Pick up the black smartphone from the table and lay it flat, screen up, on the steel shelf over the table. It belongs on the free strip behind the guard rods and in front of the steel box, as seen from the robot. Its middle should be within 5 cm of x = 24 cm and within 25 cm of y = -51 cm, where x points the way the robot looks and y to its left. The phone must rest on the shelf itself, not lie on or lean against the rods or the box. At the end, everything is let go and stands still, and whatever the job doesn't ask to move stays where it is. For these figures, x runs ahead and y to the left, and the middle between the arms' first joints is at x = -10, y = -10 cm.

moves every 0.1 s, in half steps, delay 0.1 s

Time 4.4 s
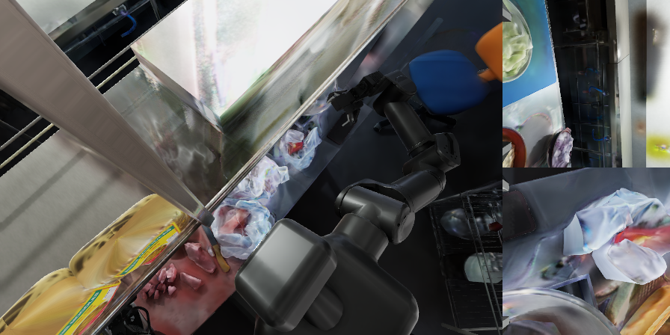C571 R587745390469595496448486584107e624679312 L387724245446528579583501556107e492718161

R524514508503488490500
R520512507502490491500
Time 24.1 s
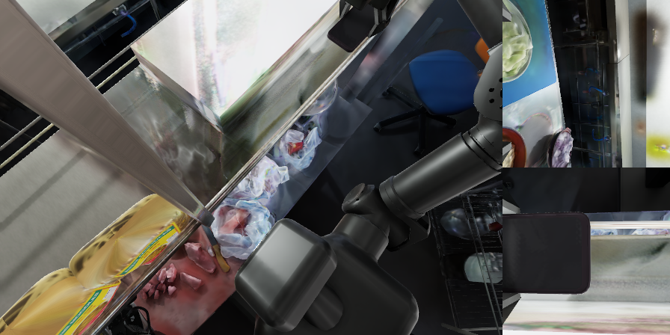C571 R564626384495600504426493566075e599586308 L387724245446528579583501556107e492718161

R488502509
R488502509500500497490
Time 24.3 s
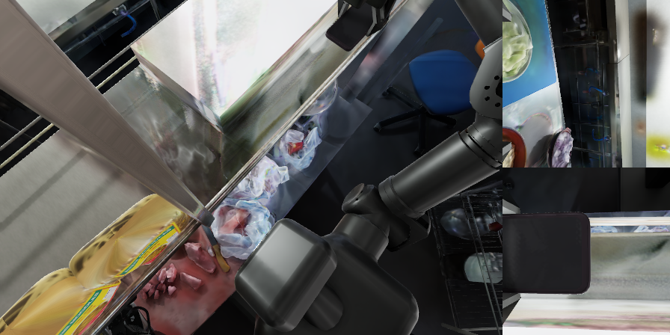C571 R563627385496600503425494566075e598586309 L387724245446528579583501556107e492718161

R491500508
R491500508498500499490e496508515
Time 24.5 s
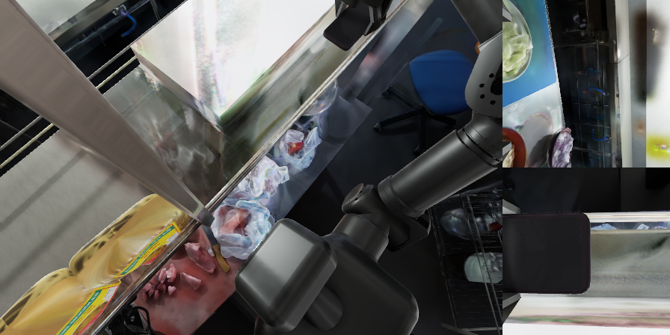C571 R562627386497600503425495566075e597587310 L387724245446528579583501556107e492718161

R492500507e498510516
R491502508498500499490
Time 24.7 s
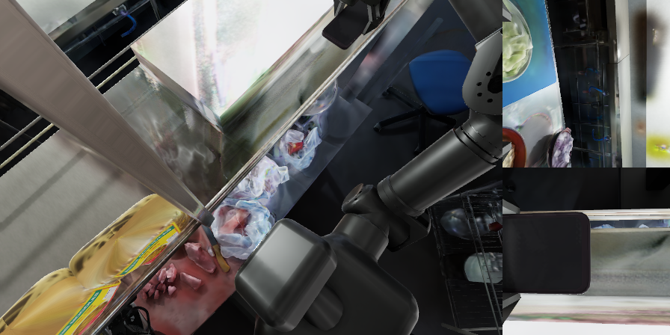C571 R561627386497600502425496566075e596587311 L387724245446528579583501556107e492718161

R492500507
R491502508
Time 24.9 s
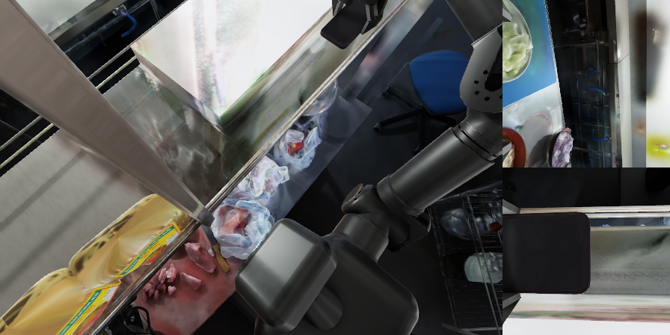C571 R561627387498600502425497566075e596587312 L387724245446528579583501556107e492718161

R491500508498500499490
R492500507
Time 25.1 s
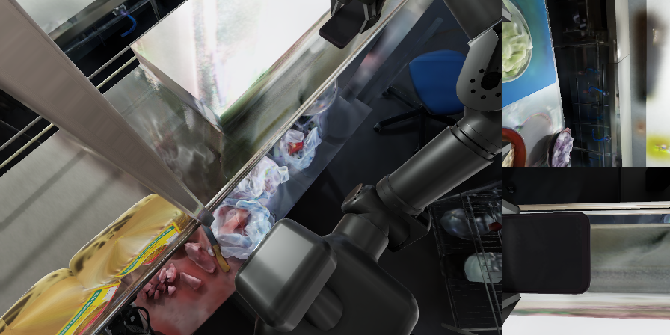C571 R560627387499600501425498567075e595587313 L387724245446528579583501556107e492718161

R492502507498500499490
R492502507
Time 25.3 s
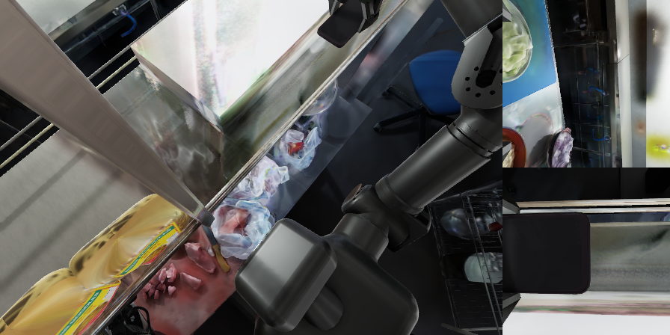C571 R559627388499600501425499567075e594588314 L387724245446528579583501556107e492718161

R490502507498500499490
R494500505
